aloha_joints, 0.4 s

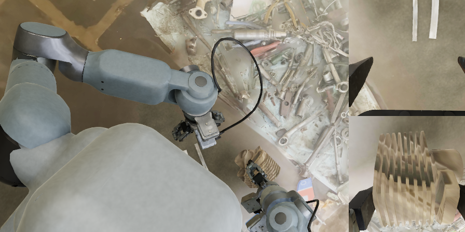R joints -69 32 -21 113 -87 14 -35, 262 -171 115, 33 29 -90, 10 93 34, 80. L joints 38 -55 39 -106 37 31 75, 240 29 142, -11 -18 -98, -86 51 0, 100. Camera 78 -5 1373, 13 10 -99, 60 -80 0
[0.657, -0.961, 0.674, -1.849, 0.639, 0.544, 1.316, 0.99, -1.199, 0.550, -0.359, 1.970, -1.521, 0.236, -0.603, 0.79]

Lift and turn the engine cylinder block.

[0.657, -0.961, 0.674, -1.849, 0.639, 0.544, 1.316, 1.00, -1.163, 0.554, -0.450, 1.952, -1.834, 0.264, -0.534, 0.56]
